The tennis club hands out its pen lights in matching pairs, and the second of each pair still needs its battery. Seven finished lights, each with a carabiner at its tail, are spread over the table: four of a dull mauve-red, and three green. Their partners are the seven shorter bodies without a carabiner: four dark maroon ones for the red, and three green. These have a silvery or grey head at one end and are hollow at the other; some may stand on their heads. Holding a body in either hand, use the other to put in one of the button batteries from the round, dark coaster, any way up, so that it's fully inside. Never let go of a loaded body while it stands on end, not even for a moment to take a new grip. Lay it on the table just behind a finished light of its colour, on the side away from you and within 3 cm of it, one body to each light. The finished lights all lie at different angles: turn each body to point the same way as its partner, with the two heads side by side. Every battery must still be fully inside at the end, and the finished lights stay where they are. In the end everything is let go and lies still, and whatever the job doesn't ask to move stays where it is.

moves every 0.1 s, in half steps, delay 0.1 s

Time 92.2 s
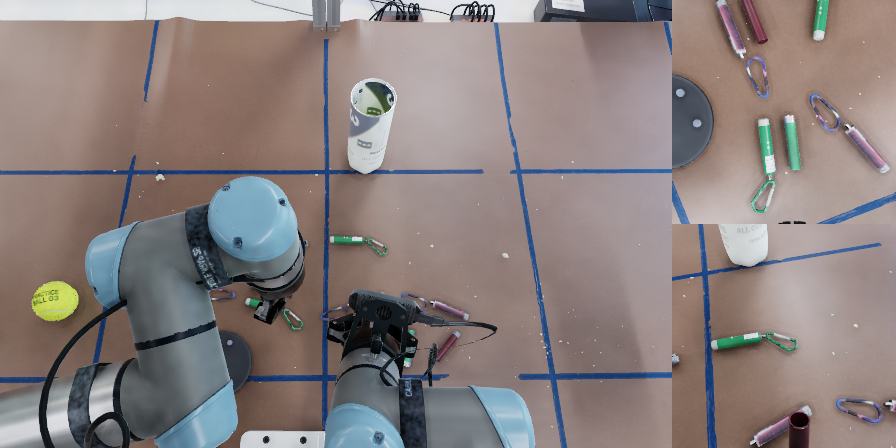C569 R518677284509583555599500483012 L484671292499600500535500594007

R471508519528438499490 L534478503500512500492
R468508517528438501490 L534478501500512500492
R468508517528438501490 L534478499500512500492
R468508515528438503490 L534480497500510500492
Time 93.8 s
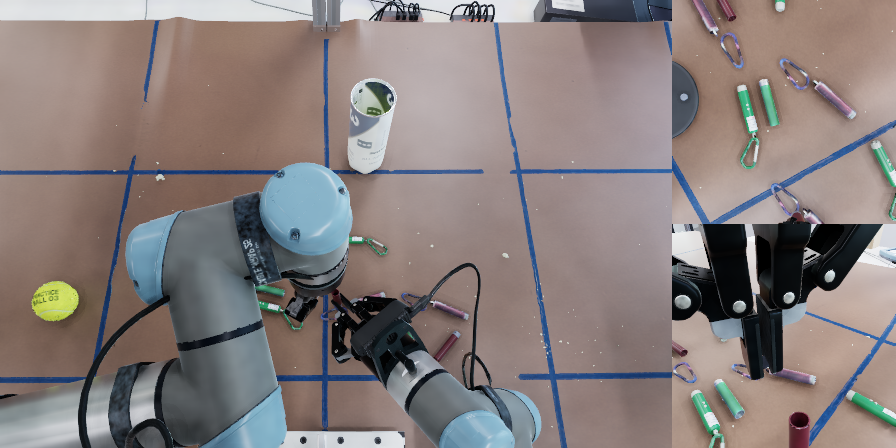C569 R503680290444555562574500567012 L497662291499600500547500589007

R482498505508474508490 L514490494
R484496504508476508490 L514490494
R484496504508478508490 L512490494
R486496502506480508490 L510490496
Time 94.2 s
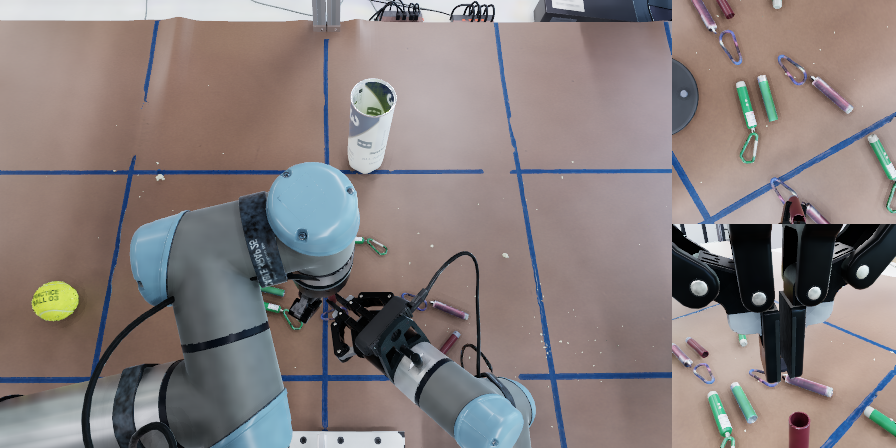C569 R501680291436551557567500574012 L498661290499600500547500588007

R488496502506482506490 L510492496
R490496502504484506490 L508492496
R488488502506474510490 L512486494
R486480502510464514490 L516482494
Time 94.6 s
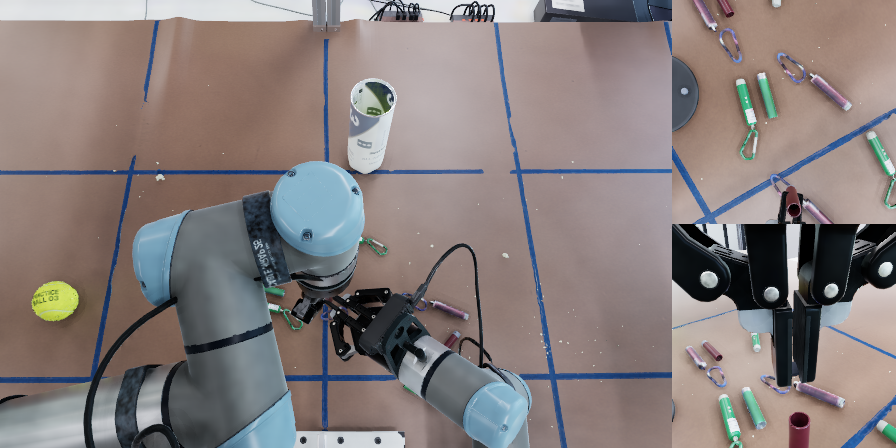C569 R500680291431548554562500579012 L499660290499600500547500588007

R488480502508468512490 L514482494
R492484502506476510490 L512486494
R496490500504484506490 L508490496
R498494500502492502490 L506494496
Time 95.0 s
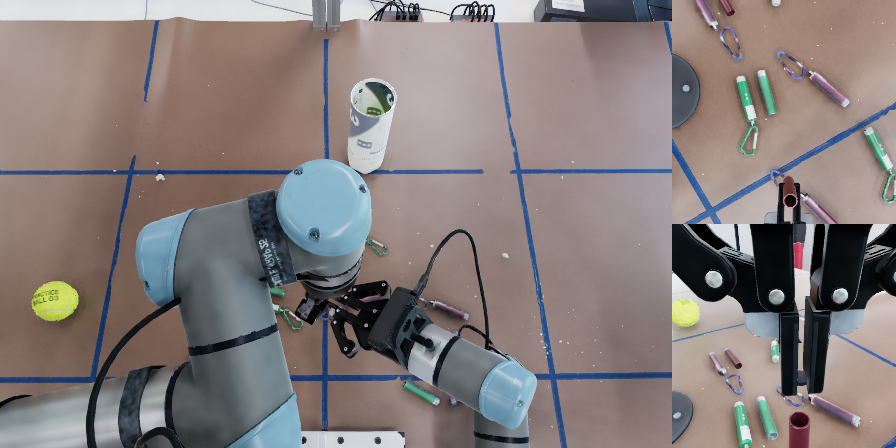C569 R498678291422543546550500586012 L500658290499600500548500588007

L504496498
L502496498
hold
hold
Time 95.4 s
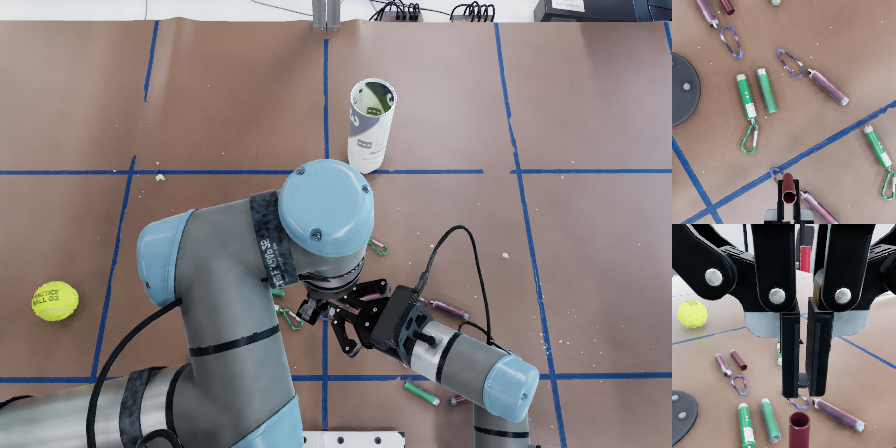C569 R498677291421543544549500587012 L501658289499600500548500588007

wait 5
L496508504
L492512506
L488516508
L486520508
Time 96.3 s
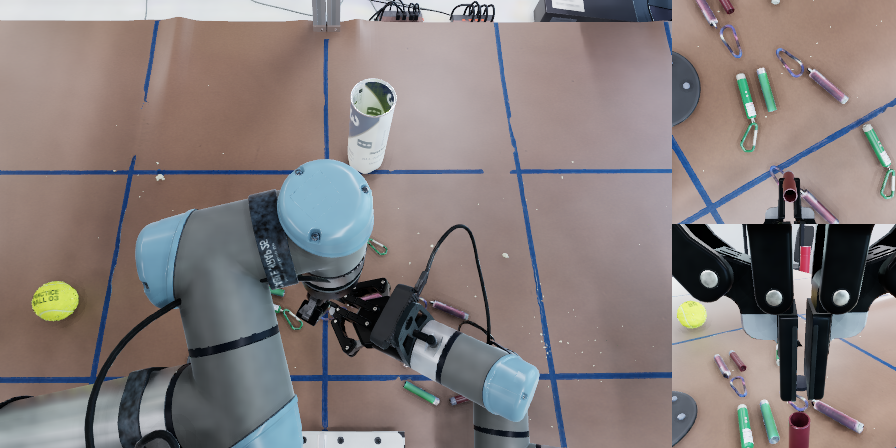C569 R498677291421543545549499587012 L500658289500600500548500588007

L486520510
L488520510
L488518508
L490518508
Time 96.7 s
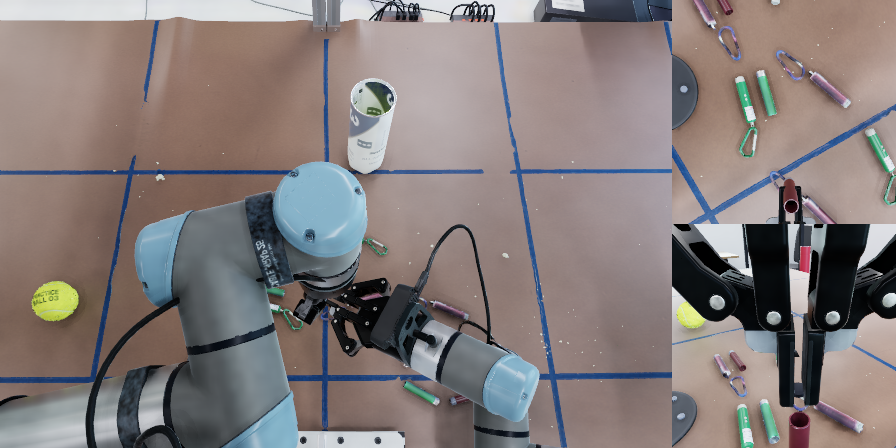C569 R498677291421543545549499587012 L499660290500600500548500588007

L492516506
L492516506
L494514506
L494514506
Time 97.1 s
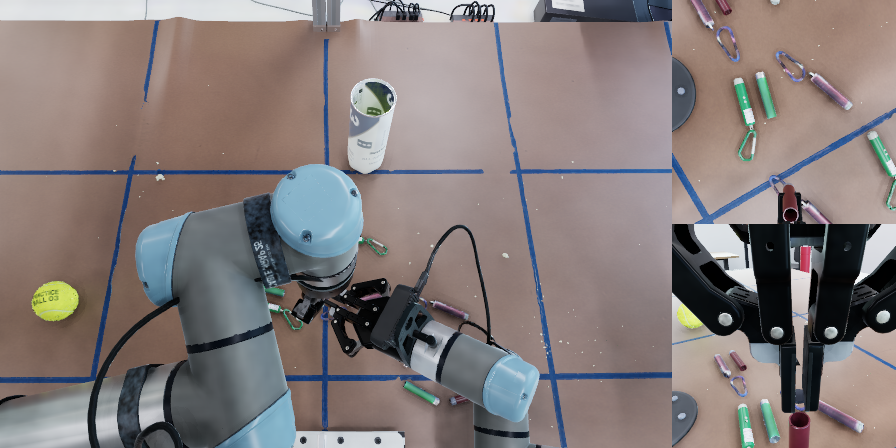C569 R498677291421543544549500587012 L499662290500600500548500588007

L494512506
L494512506
L496510504
L496510504
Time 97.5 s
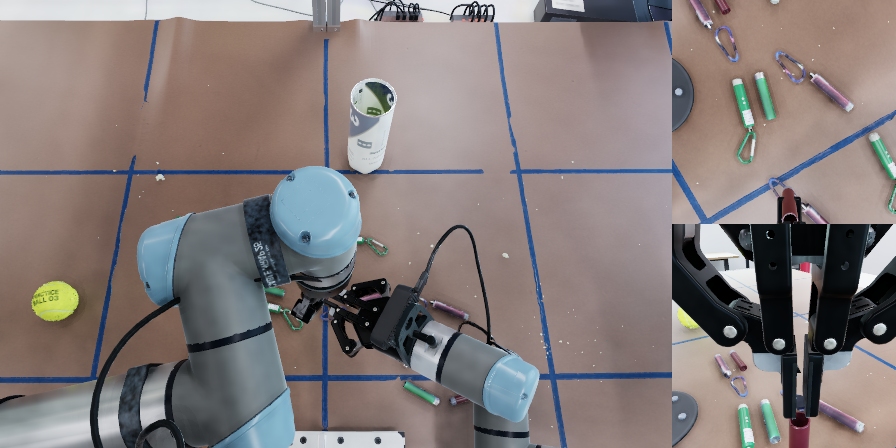C569 R498677291421543544549500587012 L498663291500600500548500588007

L496510504
L496510504
L496510504
L496510502
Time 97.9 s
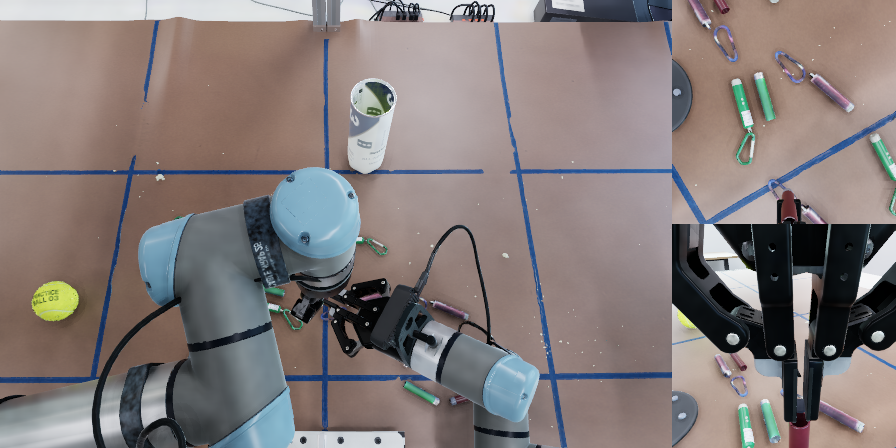C569 R498677291421543544549500587012 L498664291500600500548500588007

L496510502
L496510502
L498512502
L498510502
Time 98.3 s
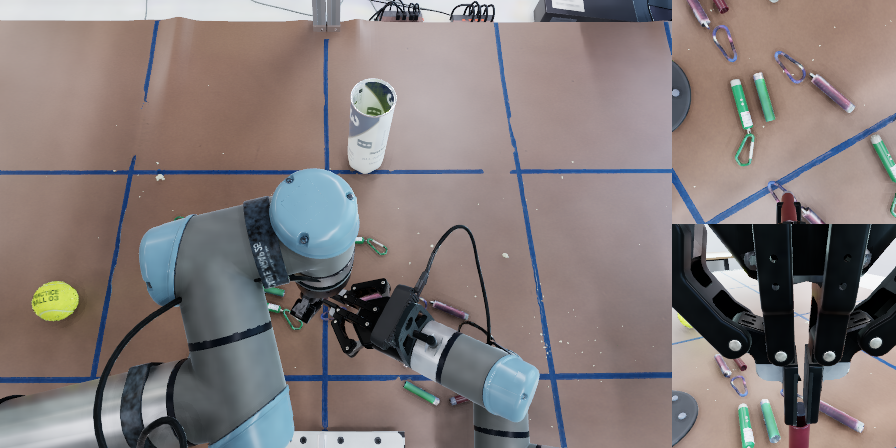C569 R498677291421543544549500587012 L498665291500600500548500588007

L498508502
L498506500
L498506500
L498504500
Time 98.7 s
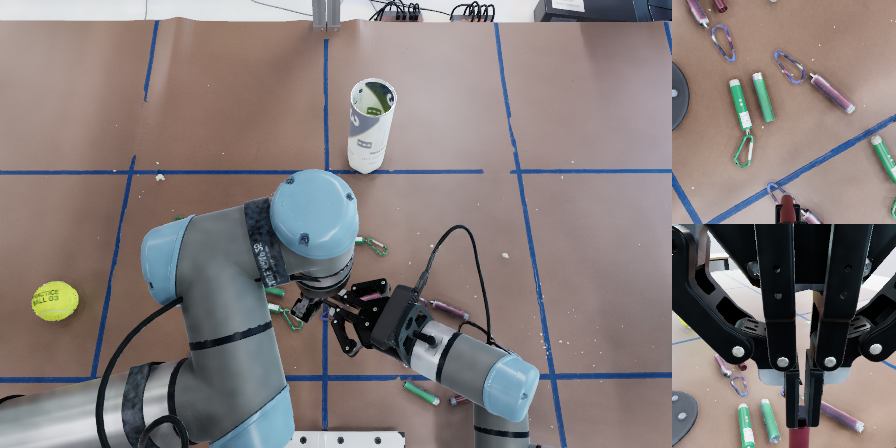C569 R498677291421543544549500587012 L498666291500600500548500588007

hold
hold
hold
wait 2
L500500500500502500515
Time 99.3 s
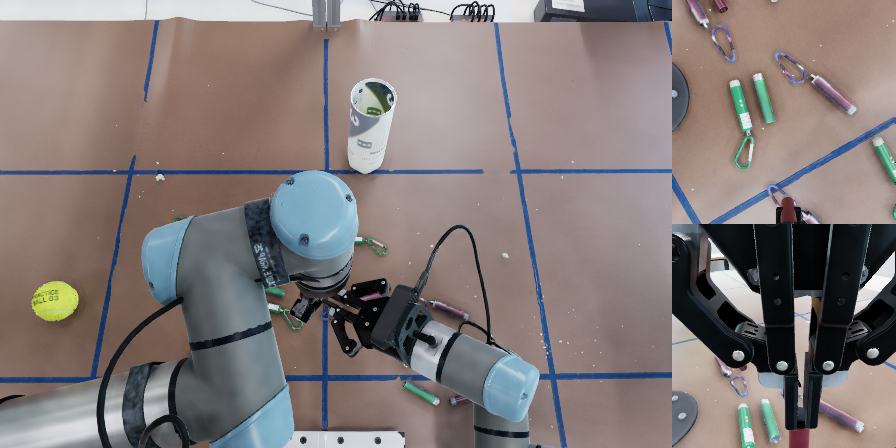C569 R498677291421543544549500587012 L498666291499600500548500588007

L500500500500502500515
L500500500500502500515
L500500500500502500515
L500500500500500500510
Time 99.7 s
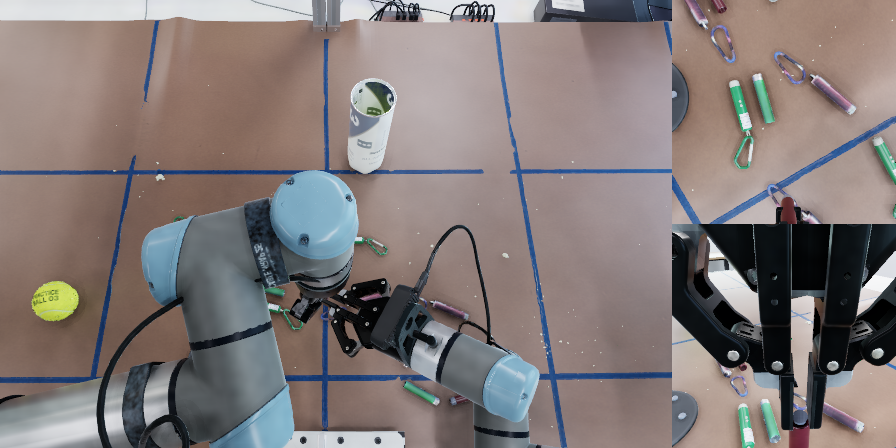C569 R498677291421543544549500587012 L498666291499600500548500588017

hold
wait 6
L500488500
L500476500
L500464500
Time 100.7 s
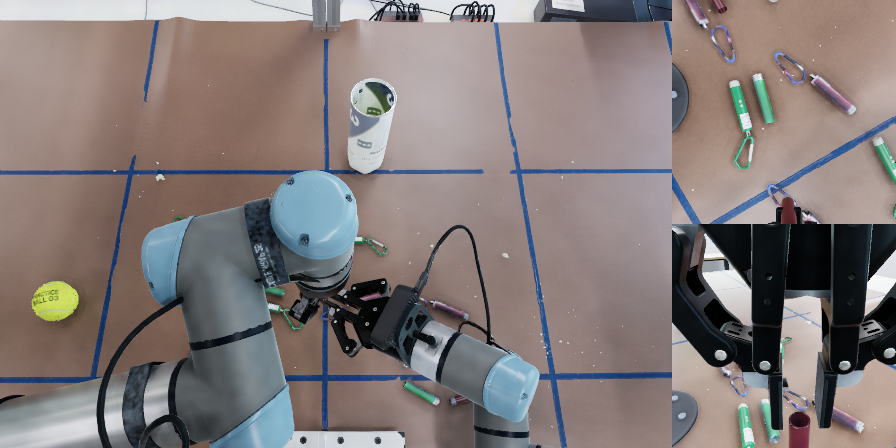C569 R498677291421543544549500587012 L498666291499600500548500588022

L502454500
L502460502
L502470504
L502480504
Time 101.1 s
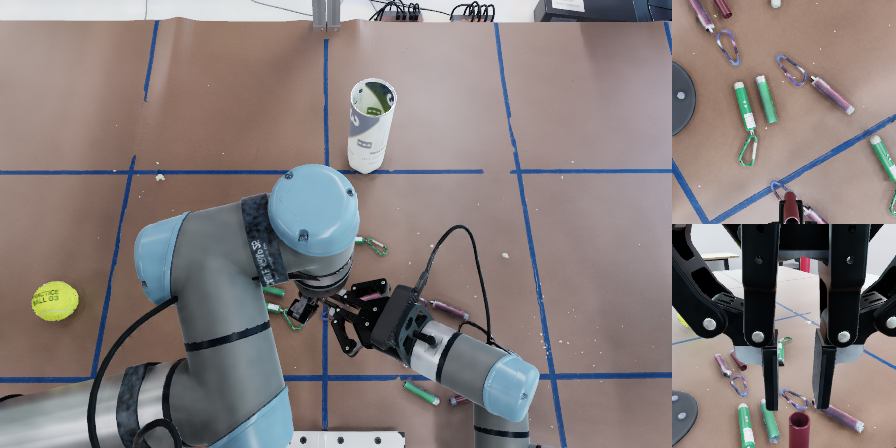C569 R498677291421543544549500587012 L497662291499600500548501588022

L502488504
L502492504
L502494504
L502494504
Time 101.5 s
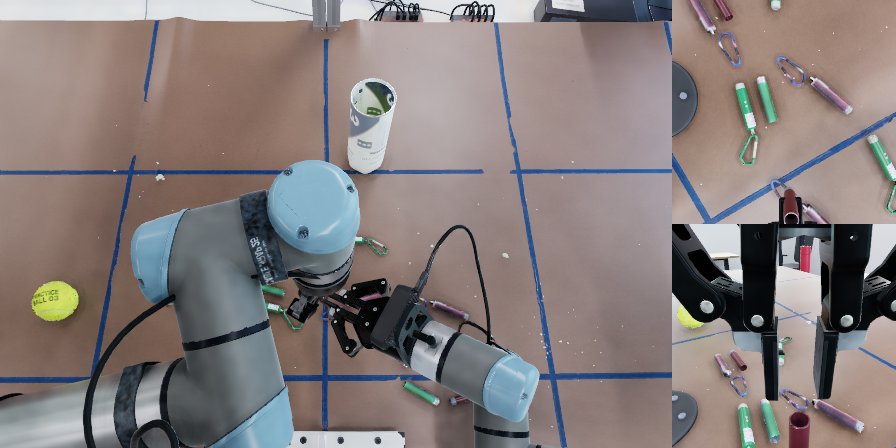C569 R498677291421543544549500587012 L498661291499600500548501588022

L500496502
L500498502
hold
hold
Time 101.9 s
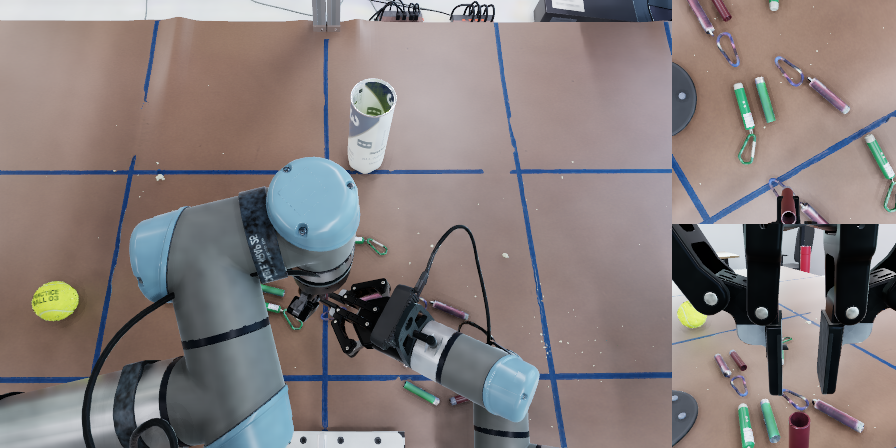C569 R498677291421543544549500587012 L498660291499600500548500588022

hold
R510502502 L490502498
R522502503 L478504499
R534504503498500496490 L468508495
R540504505496500494490 L462512491
R544504505494498488490 L460516487
R546506505492498484490 L460518483
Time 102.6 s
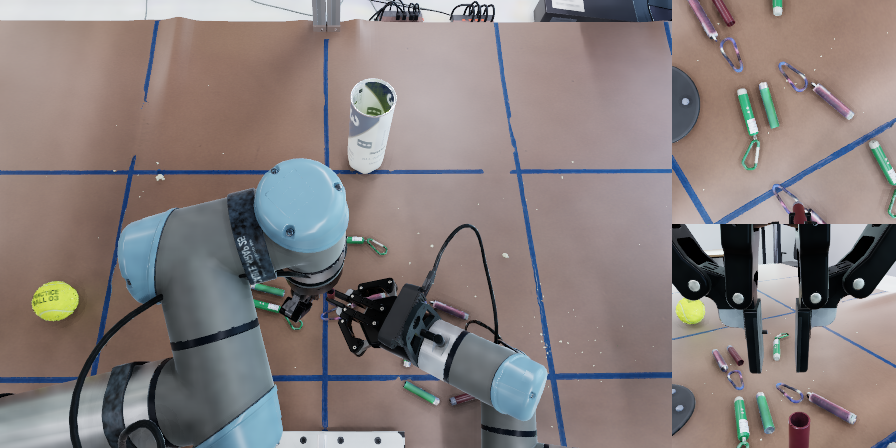C569 R502678291422545544549499587012 L494661291500600500548500588022

R546508505489498482490 L459520481
R548508503487498478490 L461522477
R548508503485498476490 L463524475
R548508503485498472490 L463524473
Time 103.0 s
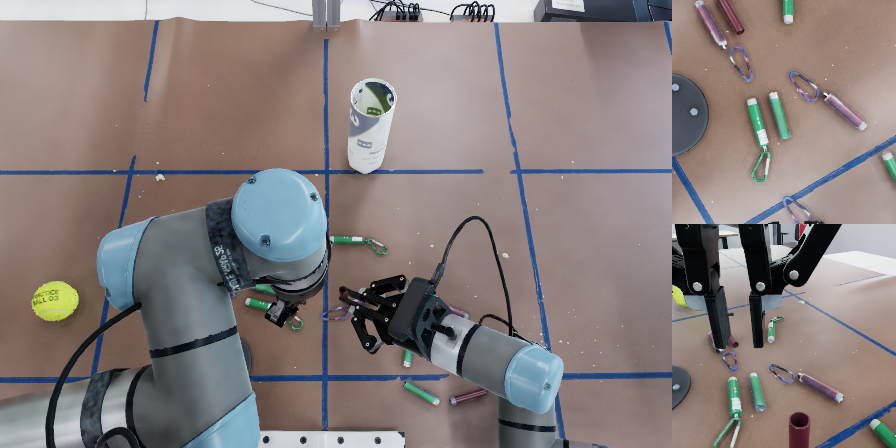C569 R508679292426553541548499588012 L489663289500600500548500588022

R550508503483498470490 L463524473
R550508503483496466490 L463524473
R550508503481496465490 L465526473
R550508503481496463490 L465526473
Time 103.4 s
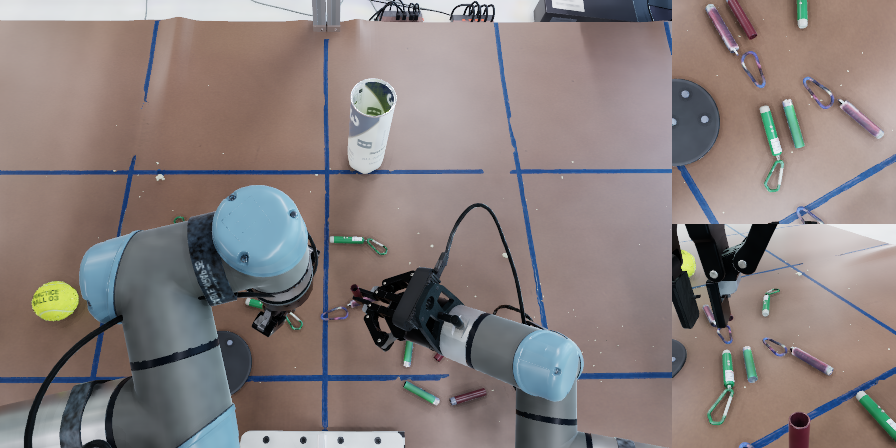C569 R514680292433565536547499588012 L485666286500600500548500588022

R550508503479496461490 L465526473
R550506503479496459490 L465526473
R552506503477496459490 L465524473
R552506503477496457490 L465524473
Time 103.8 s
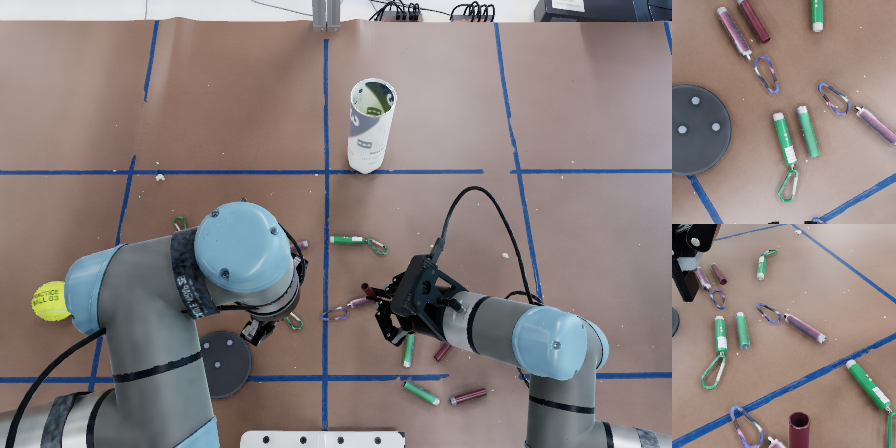C569 R519681293443576530545499589012 L482668284500600500548500588022

R552506503477496455490 L465524471
R552506503477496455490 L465526471
R550504501477496455490 L467526471
R550504501477496453490 L467526471
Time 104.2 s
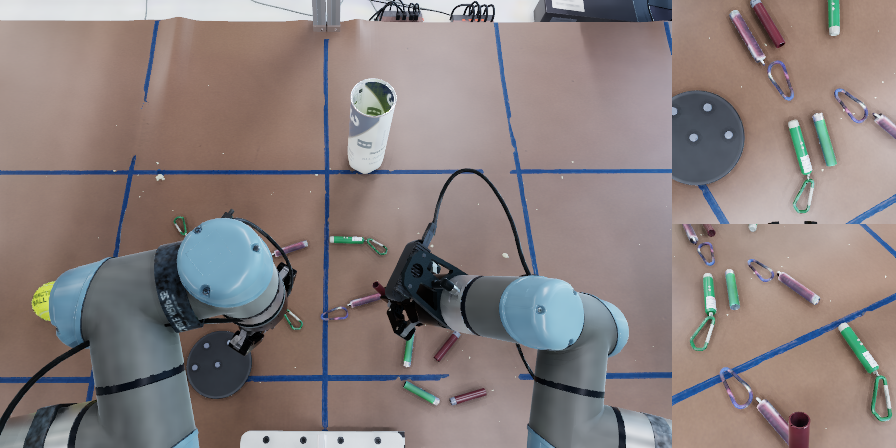C569 R526683293460589520544499590012 L477671281500600500548500588022

R550504501477496453490 L467526471
R550504501477496453490 L467526471
R550504503479496453490 L467526471
R550504503479496455490 L467526471
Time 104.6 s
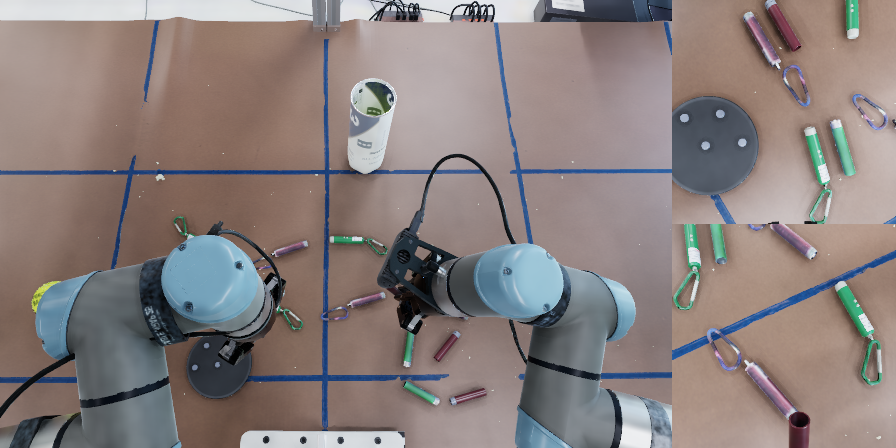C569 R532684293479597510542499591012 L473674278500600500548500588022

R550502503479496455490 L467526471
R550502503479496455490 L467526471
R548502503481496457490 L467526471
R550504503481496457490 L467524471
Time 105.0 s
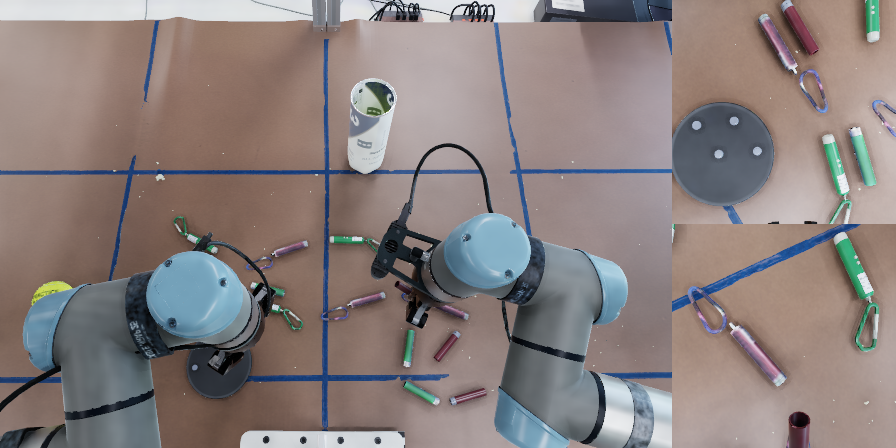C569 R538684294495600503540499591012 L470676275500600500548500588022

R550504503481496459490 L467524471
R550504503483496460490 L467524471
R550504503483496462490 L467526471
R548504503485496464490 L467526471
